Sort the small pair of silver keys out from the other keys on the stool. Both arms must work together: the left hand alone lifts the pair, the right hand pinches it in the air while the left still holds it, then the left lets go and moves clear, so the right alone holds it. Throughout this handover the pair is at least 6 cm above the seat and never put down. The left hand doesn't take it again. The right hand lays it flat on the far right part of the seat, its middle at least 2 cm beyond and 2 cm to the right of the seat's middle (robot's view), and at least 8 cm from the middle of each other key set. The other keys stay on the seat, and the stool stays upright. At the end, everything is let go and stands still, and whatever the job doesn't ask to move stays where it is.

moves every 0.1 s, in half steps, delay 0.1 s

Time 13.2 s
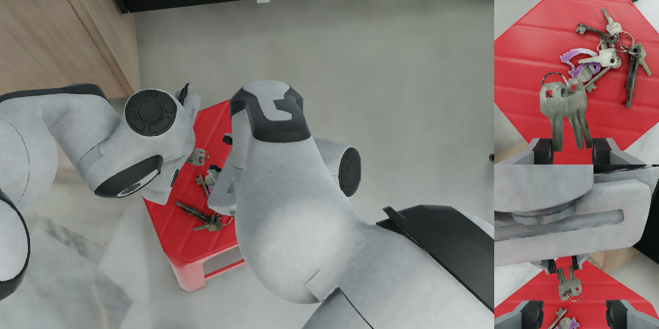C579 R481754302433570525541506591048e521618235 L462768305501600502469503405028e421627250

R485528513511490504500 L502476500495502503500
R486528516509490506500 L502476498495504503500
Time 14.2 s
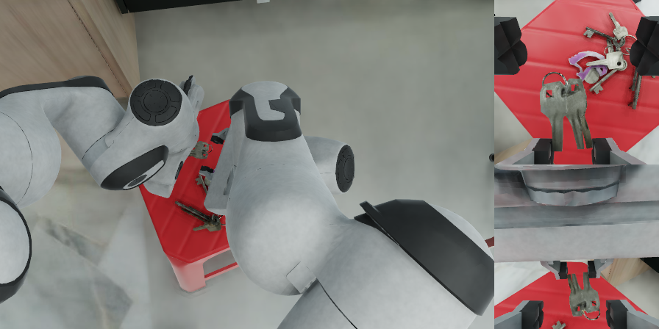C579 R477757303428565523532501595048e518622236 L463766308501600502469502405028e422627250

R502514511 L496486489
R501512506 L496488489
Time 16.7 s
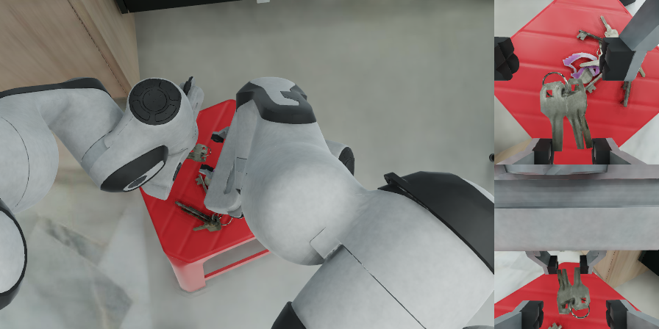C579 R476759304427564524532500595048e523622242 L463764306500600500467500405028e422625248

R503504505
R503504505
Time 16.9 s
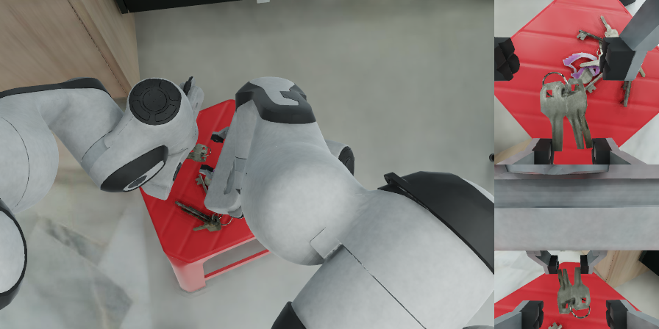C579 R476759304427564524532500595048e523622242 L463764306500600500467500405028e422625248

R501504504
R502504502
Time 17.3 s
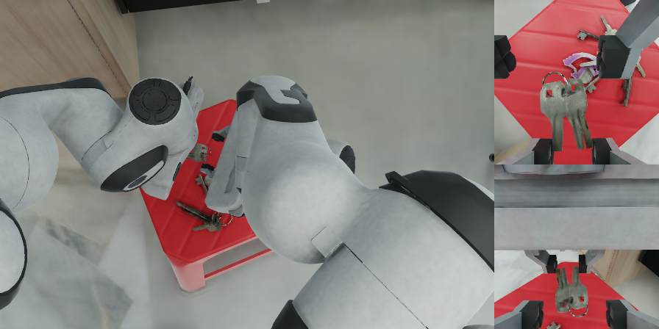C579 R477758304427564524532500595048e523622242 L463764306500600500468500405028e422625248

R500504500
R500504500
R500504500
hold
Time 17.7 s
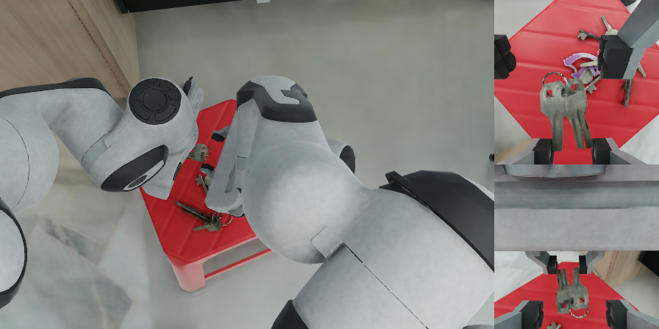C579 R477759304427564524532500595048e523622242 L463764306500600500468500405028e422625248

hold
hold
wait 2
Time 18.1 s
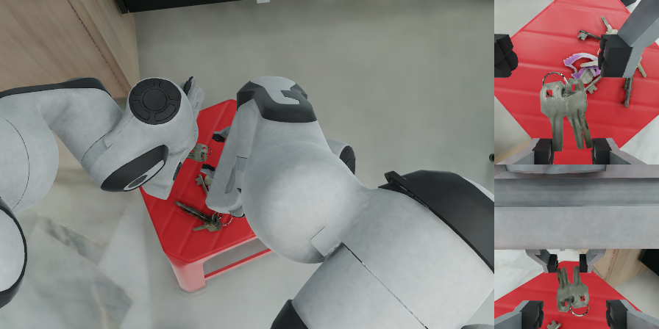C579 R477759304428565524532500595048e523623243 L463764306500600500468500405028e422625248

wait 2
R489506502
R481510502
R477514501
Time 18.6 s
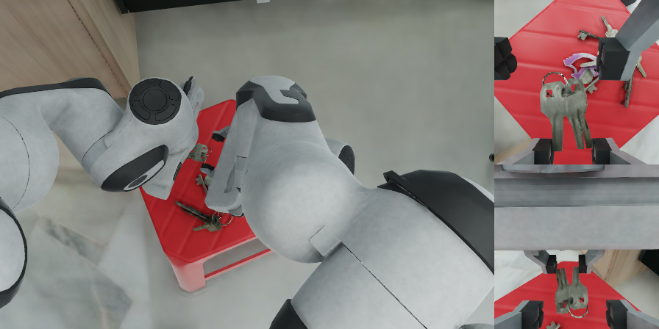C579 R477759304427564524532500595048e522623243 L463764306500600500468500405028e422625248

R478516499
R478516499
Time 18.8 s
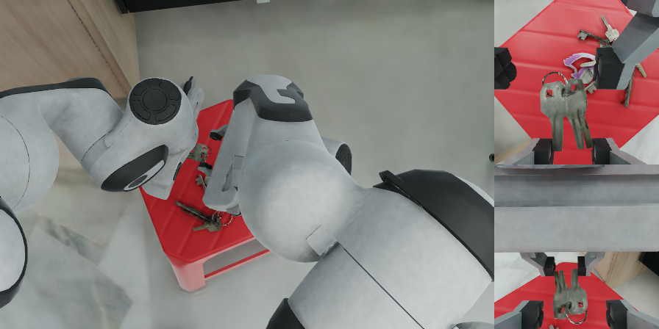C579 R475760305427564524532500595048e522624243 L463764306500600500468500405028e422625248

R478516499
R480514500
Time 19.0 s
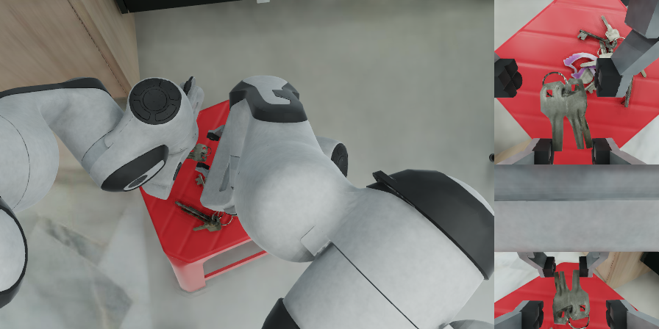C579 R474761305427564524531501595048e521625243 L463764306500600500468500405028e422625248

R482512500
R484510501
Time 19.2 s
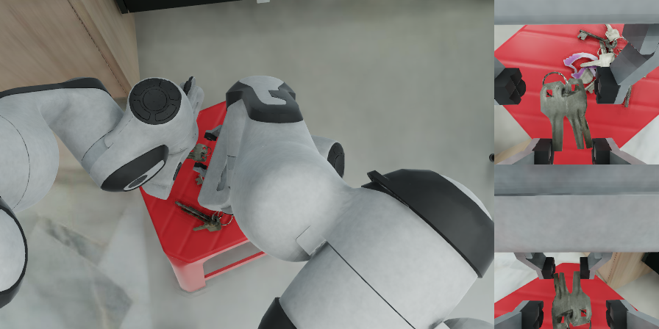C579 R473762305427564523531501595048e520626243 L463764306500600500468500405028e422625248

R486508499
R490504498
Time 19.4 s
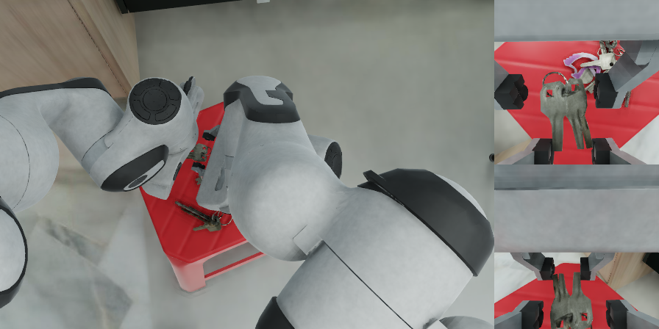C579 R472763306427564523531501595048e520627244 L463764306500600500468500405028e422625248

R493502496
R495500497
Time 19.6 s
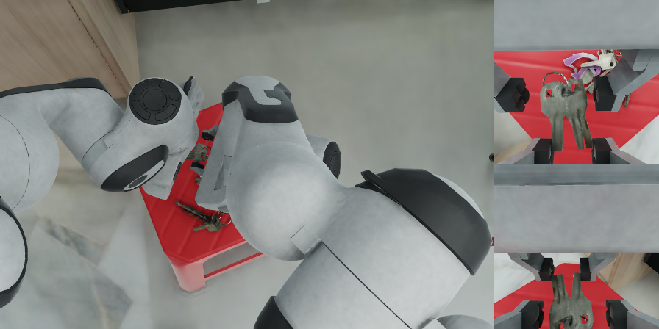C579 R472763306427564523531501595048e519628244 L463764306500600500468500405028e422625248

R495500497
R495500497
R495500497500504498495
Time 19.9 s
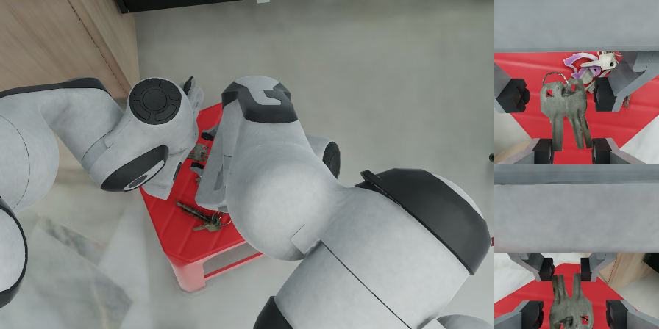C579 R472763306427564523531501595048e519628244 L463764306500600500468500405028e422625248

R497500497500502498495
R498500498502502498490
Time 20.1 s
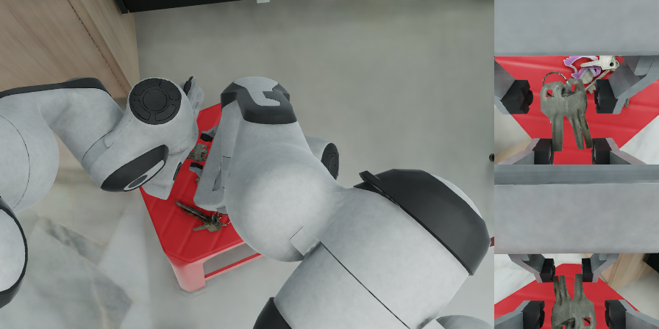C579 R471763305427564523531501595043e519628244 L463764306500600500468500405028e422625248

R500498500502502500490
R502498500502500500490
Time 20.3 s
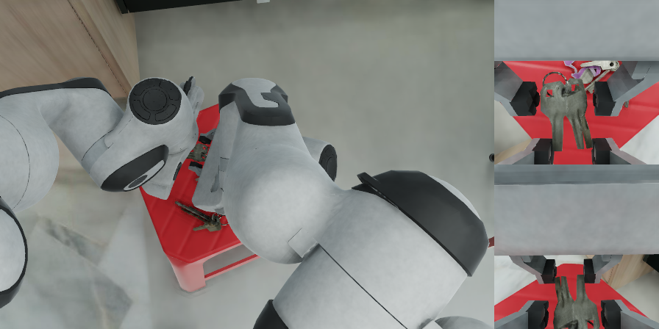C579 R471763305428565524532501595036e519628243 L463764306500600500468500405028e422625248

R502498500502498500490
R502498500502498500495
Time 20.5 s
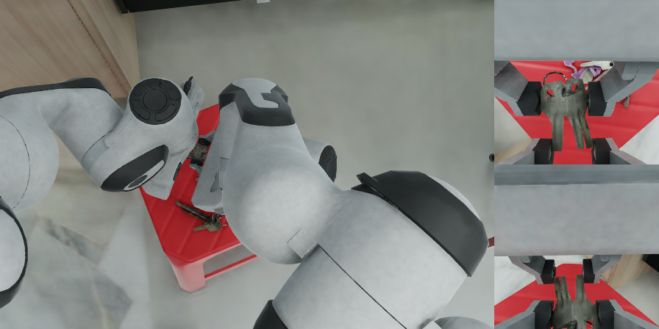C579 R471763305428565524532501595032e519628243 L463764306500600500468500405028e422625248

R502498500502498500495
R502498500502498500495
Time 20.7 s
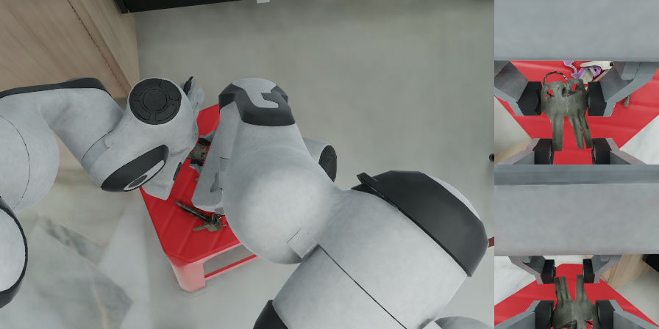C579 R471763305428565524532501595032e519628243 L463764306500600500468500405028e422625248

R502498500502498500505
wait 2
L500500500500500500517
L500500500500500502517
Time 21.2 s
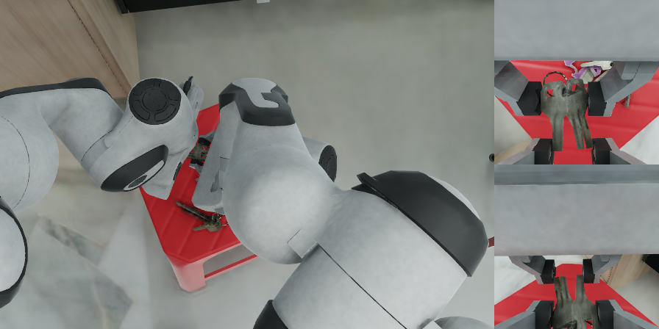C579 R471763305428565524532500595032e519628243 L463764307500600501468501405029e422625248

L500500500500500502513
hold
